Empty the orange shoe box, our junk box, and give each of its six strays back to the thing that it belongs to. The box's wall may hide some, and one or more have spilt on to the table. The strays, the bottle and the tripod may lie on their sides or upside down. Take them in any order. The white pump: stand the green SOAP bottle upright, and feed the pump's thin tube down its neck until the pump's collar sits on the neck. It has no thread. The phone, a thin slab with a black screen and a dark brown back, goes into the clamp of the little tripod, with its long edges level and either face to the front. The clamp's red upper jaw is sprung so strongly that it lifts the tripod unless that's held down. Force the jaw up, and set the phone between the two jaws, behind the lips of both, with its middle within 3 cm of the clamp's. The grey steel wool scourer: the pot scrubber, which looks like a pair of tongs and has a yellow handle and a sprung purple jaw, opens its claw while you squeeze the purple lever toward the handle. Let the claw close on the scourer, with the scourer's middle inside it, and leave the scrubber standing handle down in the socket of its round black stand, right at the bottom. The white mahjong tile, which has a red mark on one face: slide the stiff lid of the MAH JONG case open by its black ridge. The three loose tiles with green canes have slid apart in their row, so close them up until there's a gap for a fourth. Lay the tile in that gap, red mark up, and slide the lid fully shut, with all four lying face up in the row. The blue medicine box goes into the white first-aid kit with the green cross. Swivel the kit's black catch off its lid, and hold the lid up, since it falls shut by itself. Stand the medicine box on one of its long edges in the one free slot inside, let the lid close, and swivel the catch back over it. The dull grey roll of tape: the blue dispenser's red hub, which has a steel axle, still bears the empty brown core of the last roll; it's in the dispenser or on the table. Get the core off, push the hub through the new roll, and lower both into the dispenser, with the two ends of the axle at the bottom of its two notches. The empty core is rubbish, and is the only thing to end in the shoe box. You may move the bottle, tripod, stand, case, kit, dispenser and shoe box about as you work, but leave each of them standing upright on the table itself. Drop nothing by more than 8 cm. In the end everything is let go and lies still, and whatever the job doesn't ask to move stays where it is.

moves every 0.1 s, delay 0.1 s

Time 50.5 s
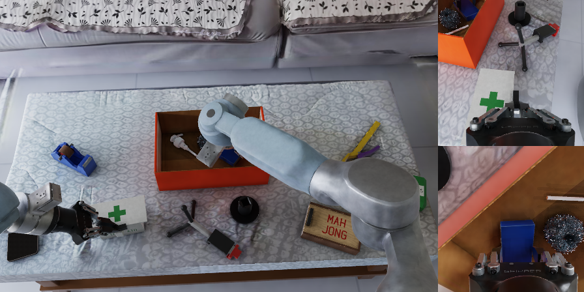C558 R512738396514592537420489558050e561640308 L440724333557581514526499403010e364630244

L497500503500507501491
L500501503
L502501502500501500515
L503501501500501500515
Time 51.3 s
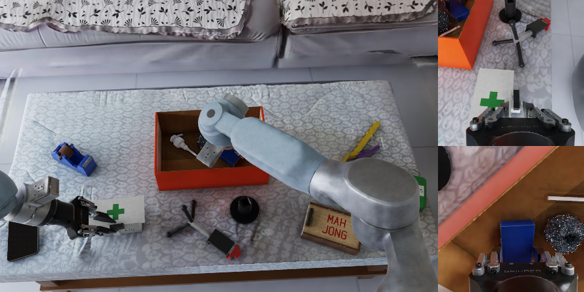C558 R512739396514592537420489558050e561640308 L439724333557582509517499402023e365631247

L503500500
L503500500
L503500500
L503500500
L503500500
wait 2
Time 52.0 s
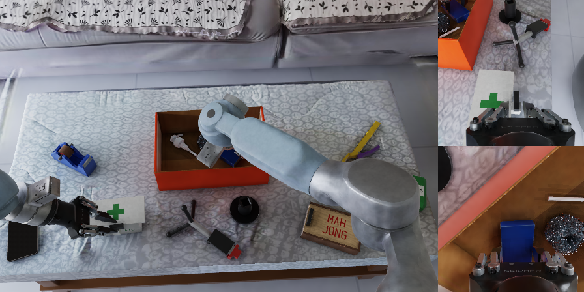C558 R512739396514592537420489559050e561639308 L439724334557581509517499401023e365631248

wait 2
R499485501 L500486500
R499471500 L500471501500501499500
R491455497502498506490 L503461507499501491540
R482447491503496512490 L503459512497500484540
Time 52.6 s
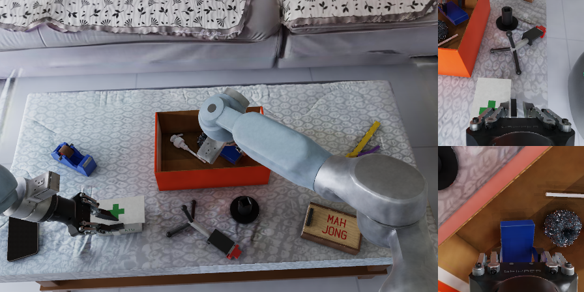C558 R512732395513592536420489559050e565636308 L442717333560579507515497401029e365630248

R478445484504495516490 L501465514496500483540
R471445481505493518490 L504467516497501483540
R469448478505493519490 L506468515497501482539
R468450476505493520490 L505469514496500482526e508514512
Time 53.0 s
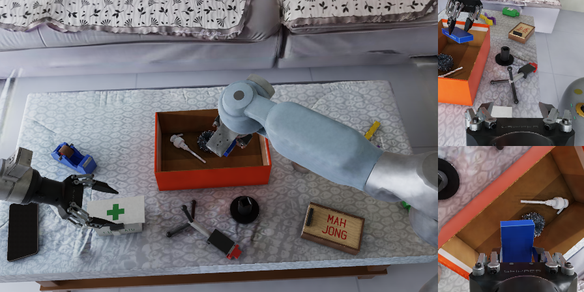C558 R505712389490591540421468553050e583631304 L445702337579561502511489401084e366631251

R464458471506492523490e540514475 L502477512496500487511
R460466466507491526490e539524470 L502483510498500490500
R456483460506491528490 L500491506499499495500
R455490458506491529490 L498499503
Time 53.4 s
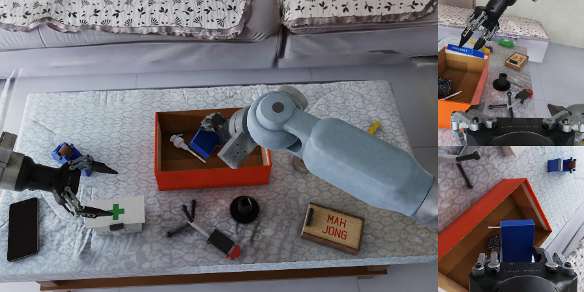C558 R491696378456578544433438541050e599636294 L447693341589546499507483402103e369634255

R455498456506491529490 L498500501
R456500456506491529490 L498500501
R457504456506491529490 L498499501
R459508458506491528490 L498499501
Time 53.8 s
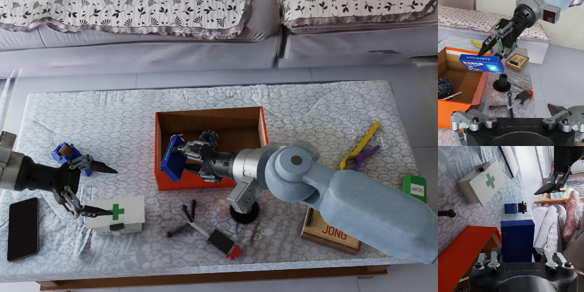C558 R472694361422547542461412527050e607650282 L447693341589546499508483402103e369635255

R461515460505492527490 L498499501e499493502
R461521462504492527490e476550480 L498499501e499492502
R470522469503494521490e474543484 L496501501
R480519481502497515490 L496501501
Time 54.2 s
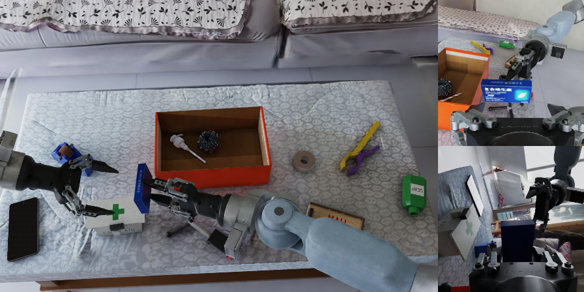C558 R456698344406509533496402517050e602666274 L448693341589545499507483402103e369633256

R491508494501499507490 L496500501
R497507498 L496500501
L496500501
R500499502 L497500501
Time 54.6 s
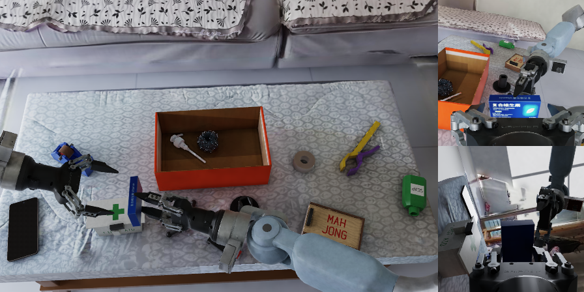C558 R453702340405500531505402517050e598672272 L448693341589546499507483402103e369633256

R500498501 L497500501
R500498501 L497500501
R499498501 L497500500
R499498501 L497500500
R500498501 L497500500
R500498501 L497500500
R499498501 L497500500
R499498501
R500498501
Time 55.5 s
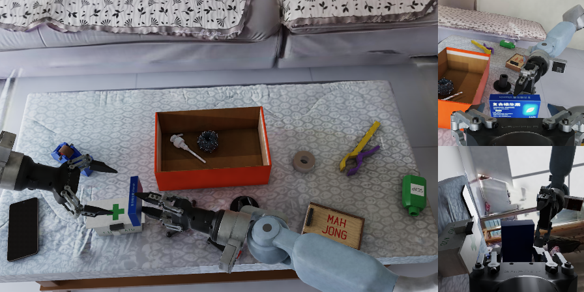C558 R453702341405500531505402517050e598672272 L447693341589546499508483402103e369633256

R500498501
R499498501
R499498501 L508507500500501498500
R500498501 L517514499499501497500
R500498501 L521515498
R499498501 L521511498
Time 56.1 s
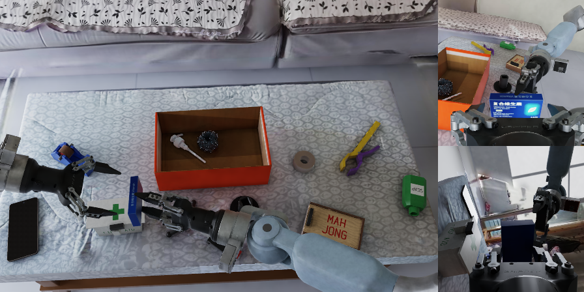C558 R453702341405500531505402517050e598672272 L450696341590544499508482402103e370634257

R499498501 L520508499
R500498501 L521508497
R500498501 L514506497
R499498501 L508503497
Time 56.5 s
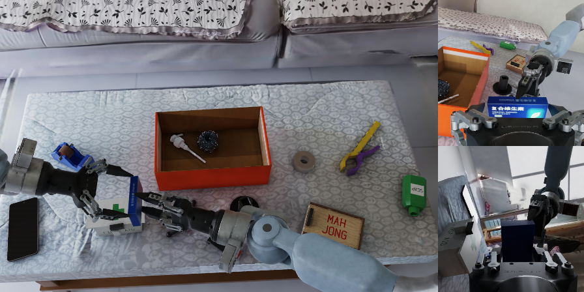C558 R453702341405500531505402517050e598672272 L455699341590543499508482402103e371636258

R499498501 L505501499500501500488
R500498501 L505501499500501500488
R500498501 L505501499500501500491
R499497500 L505501499
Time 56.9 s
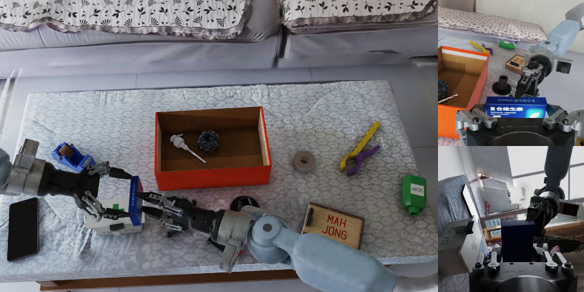C558 R453702341405501531505402517050e598672272 L456699341590544499507482402094e371636258

R499497500 L505501499
R499497500 L505500499
R498497500 L503500499
R498497500501499501524 L503500499
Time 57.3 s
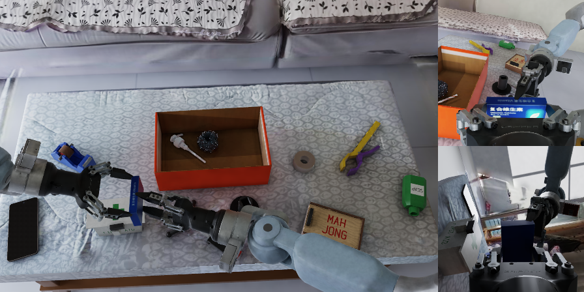C558 R453702341405501531505402517050e598672272 L456699341590544499507482402093e371636258

R498497500501499501524 L503500498
R498497500501500500521 L502500499
R499498501500500500507
hold
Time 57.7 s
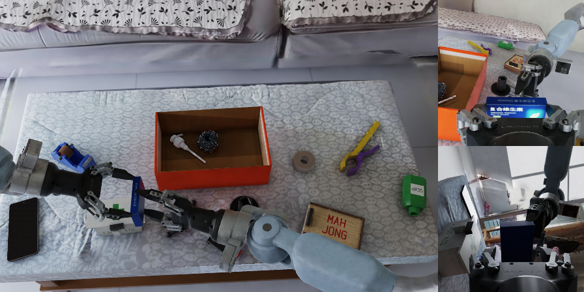C558 R453702341405500531505402517072e597672272 L457699341590544498507482402093e371637259

hold
hold
hold
hold
hold
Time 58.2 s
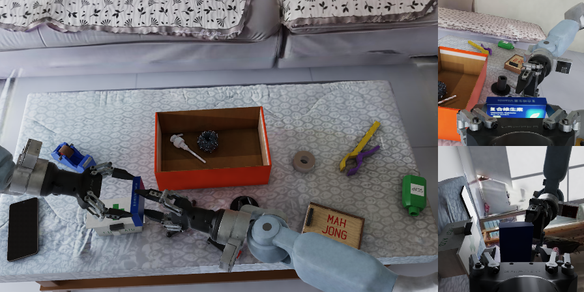C558 R452701341405500530506402517072e598672272 L457699341590544498507482402093e371637259

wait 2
R512500495
R525500490500501499500
R523502477494504496500 L492497499500495497500
R512500465488506494500 L483494498500490495500
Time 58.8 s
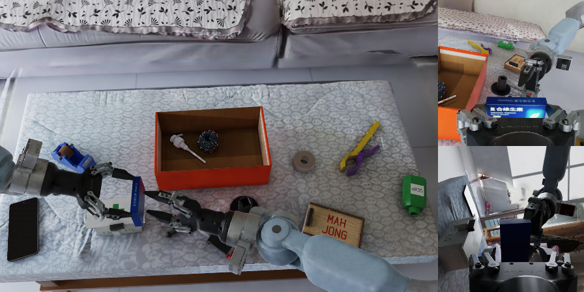C558 R459702339406502533504402518072e602670269 L457699341590543499507482402093e370636257

R500495456486506495500 L474497495500479492500
R497495458486506495500 L476498495501472489500
R491495465486506494477 L479503486498470491500
R489495474486507494477e498507493 L483501486496469493500
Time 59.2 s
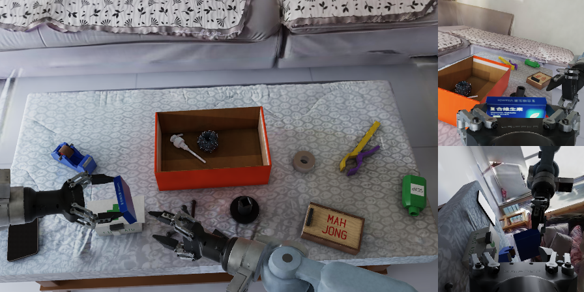C558 R461703326411520541496407537070e610668262 L448698342590531530537481409093e364633240

R488506496486507494483e487513502 L485500486496469496500
R489519515485507494495 L487501485495469498500
R495529530486508493500 L489499486494470500500
R499533534487508493500 L490499486494470502500
